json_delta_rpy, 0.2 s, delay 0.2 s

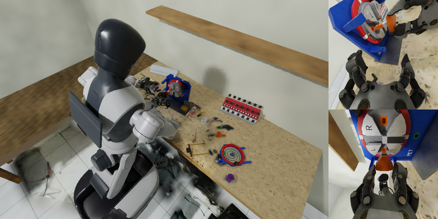R 479 81 164, 99 11 0, 0 -1 -100, 48. L 482 184 138, 49 -86 -17, -82 -38 -44, 99. Camera -269 -590 1164, 47 43 -77, 67 -74 0

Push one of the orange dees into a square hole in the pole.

{"right": {"position": {"x": -0.2, "y": 0.2, "z": -0.3}, "grip": 0.03}, "left": {"grip": 0.83}}
